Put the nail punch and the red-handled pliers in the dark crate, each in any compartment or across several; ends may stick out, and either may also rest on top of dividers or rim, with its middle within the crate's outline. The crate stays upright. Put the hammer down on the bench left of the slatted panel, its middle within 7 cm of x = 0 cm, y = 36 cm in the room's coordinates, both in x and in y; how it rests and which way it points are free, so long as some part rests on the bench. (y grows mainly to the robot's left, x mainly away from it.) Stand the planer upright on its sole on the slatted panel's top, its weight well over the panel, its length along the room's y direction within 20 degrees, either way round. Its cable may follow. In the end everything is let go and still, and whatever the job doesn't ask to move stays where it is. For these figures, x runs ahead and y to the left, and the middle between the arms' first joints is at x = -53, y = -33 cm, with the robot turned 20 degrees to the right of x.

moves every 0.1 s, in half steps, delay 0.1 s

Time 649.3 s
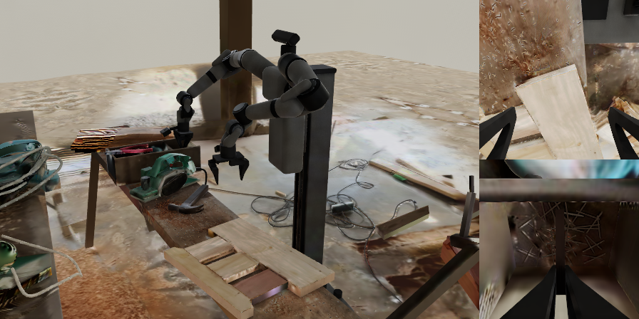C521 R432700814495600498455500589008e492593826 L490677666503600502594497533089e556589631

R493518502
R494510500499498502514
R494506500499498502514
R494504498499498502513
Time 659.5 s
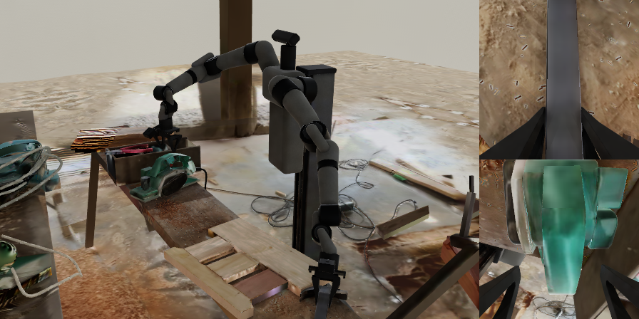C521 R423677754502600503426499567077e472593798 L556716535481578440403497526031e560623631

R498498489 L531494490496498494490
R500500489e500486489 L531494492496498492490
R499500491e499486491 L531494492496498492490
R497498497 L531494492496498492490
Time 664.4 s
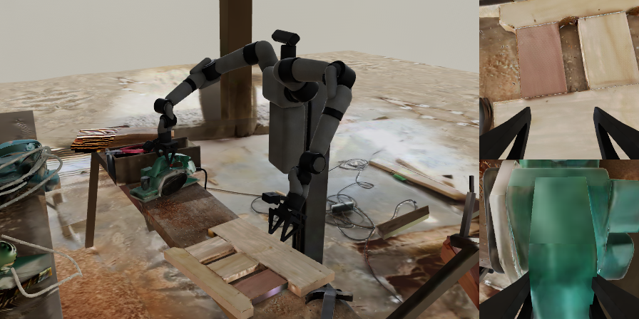C521 R420692752500600501426499567042e470597793 L525687584453582468452506587060e577576637

R501488503500500500489 L451482578501538492500
R507490498500496500490 L448482579501538492500
R515492495 L448484579500538494500
R526494488500492500490 L448488579500538494500
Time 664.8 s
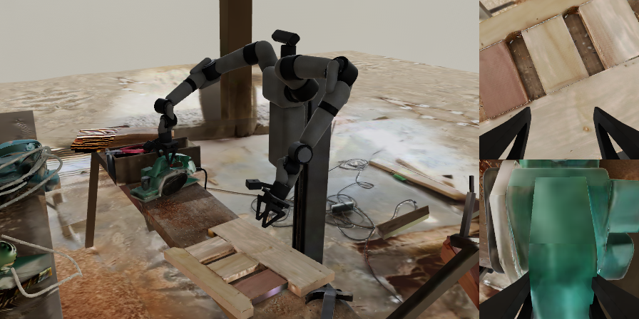C521 R421692752500600501425499566042e470597794 L514684601450585481477508597061e579573639

R536494481501488498490 L446490580500540494500
R542496479499486497490 L440490585500540494500
R544496478498488495490e504482499 L435490585500540494500
R545496476498488495490e503480497 L434490583500540494500
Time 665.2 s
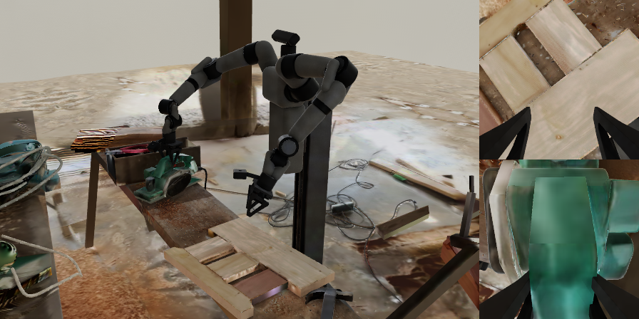C521 R425691750497600502421497561042e471596795 L505682617451587494502508600061e579573638

R545496474498488495490 L435492581499540496500
R548496468498488495490 L434494583499542496500
R550496467496488494490 L434496583498542495500
R550496467496488492490 L434496583498542495500
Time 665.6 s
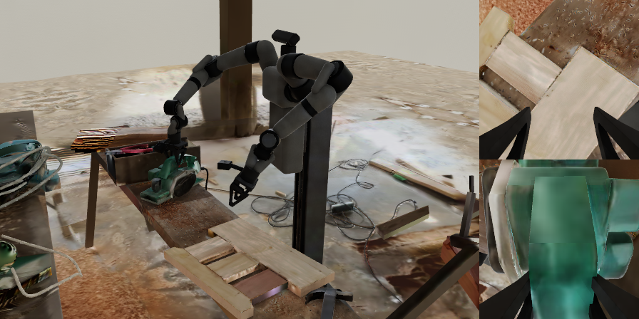C521 R431691748496600503417495555042e472594795 L493681633455589506529508595061e574577636

R551496465496488492490 L434498585498542495500
R543496469496490494490 L434500583498542495500
R538496471496490494490e500484489 L432500582498542495500
R530496477496494492490e500482487 L432502582496542494500
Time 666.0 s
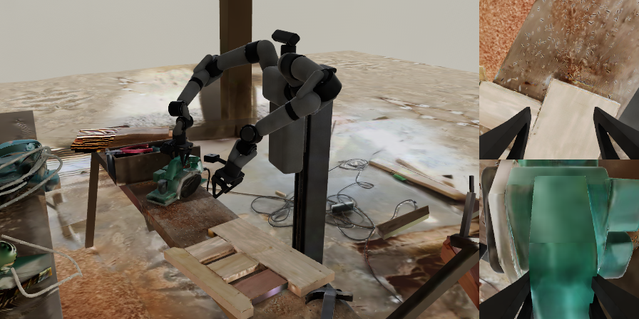C521 R436691746496600503413495549042e472593795 L480682649461591517555508583061e564583633

R524496481496498492490 L431502579495544496500
R519496481496500492540 L432504578495544496500
R519496483496498494540 L433506574493542495500
R514496484496498494537 L431506575493544495500
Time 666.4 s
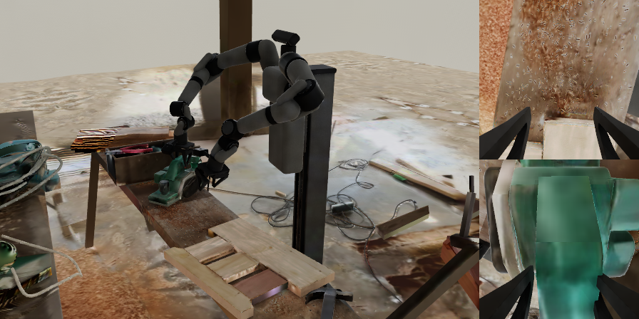C521 R438691744498600502413497548061e472592794 L468683666471592525578507563061e551590632

R506498494499500497516 L430506577495544496500e420544516
R504494508490500505505e512474515 L430504577495542496500e417542523
R506490519481500510500e526464541 L434506578495542496500
R507480539471502517500 L438512580496544494500
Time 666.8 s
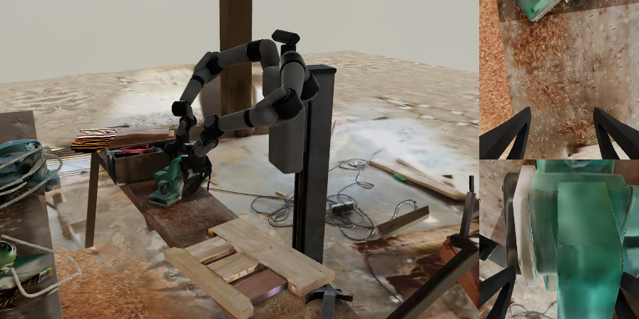C521 R441691742498600497412500547087e474589796 L454684681481594529593507536061e535598635

R505478553462504523500 L435508581495544496500
R511482565460506522500 L434506583495542496500
R507480564463506521500 L435506585495542496500
R505484544473504516500 L434506585495542496500
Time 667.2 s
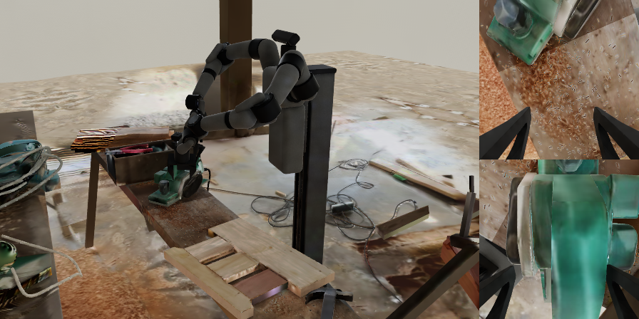C521 R442687750483594471413499548087e485582812 L442686696493595529600505508061e519603645

R505490534481502510500 L434504585495542496500
R505496515490500505500 L434502583497538497500
R506500508 L439504582497536497500
R503502503 L454504564497528497500
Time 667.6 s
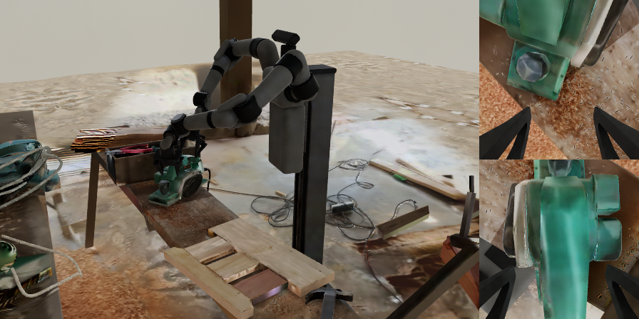C521 R443684755477589461413499550087e493579819 L431688709502596527598502483061e506606658

L469506551498520495500
L487504525499510497500
L495504507
L501504496
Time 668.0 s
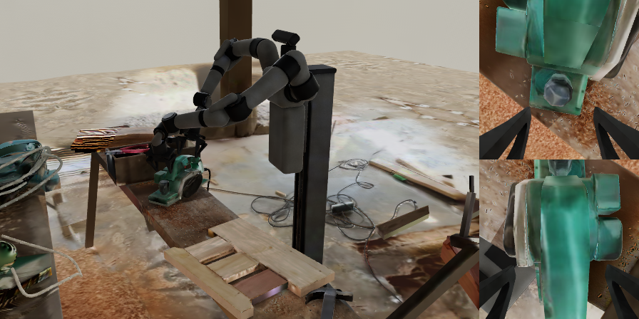C521 R443684755477589460413499550087e493579819 L423688719507597524595501468061e498609671

L502504494
L501504496
L500504494
L499502496
hold
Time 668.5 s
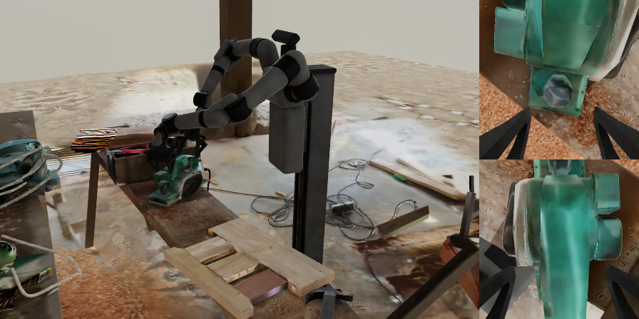C521 R443684755476589460413499550087e493579819 L424688719508597524595501468061e498609671

hold
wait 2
R497512503 L497510501
R495522507500498500500 L497520503
R495536509 L494542504501496498500
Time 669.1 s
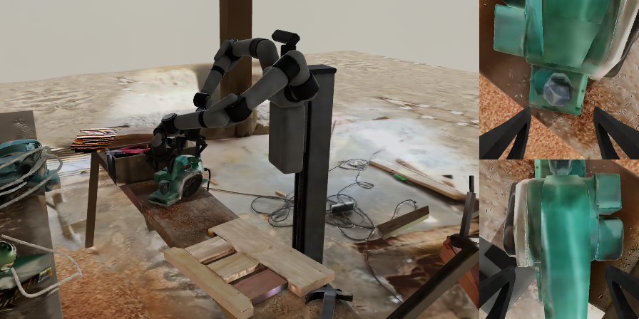C521 R443686756477589460413499549087e493580819 L423689718508597524595500468061e498610671

R497540503 L490552509
R501534496 L494554511
R499522497 L498550512
R494510498 L496542511
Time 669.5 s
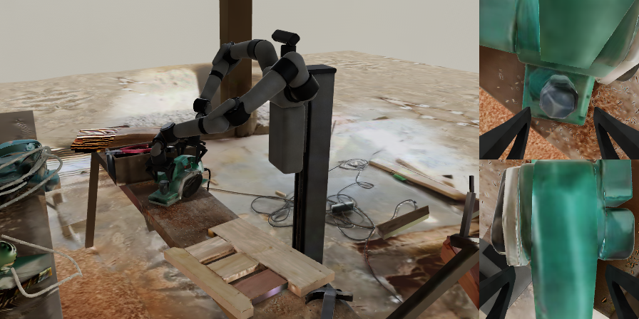C521 R443692757478589460413500549087e491583818 L423699718509597524595499469061e497614676

R494504500 L497536508
R492500497 L497526508
R492498497 L497518508
R494498498501500503460 L495506507501500503463
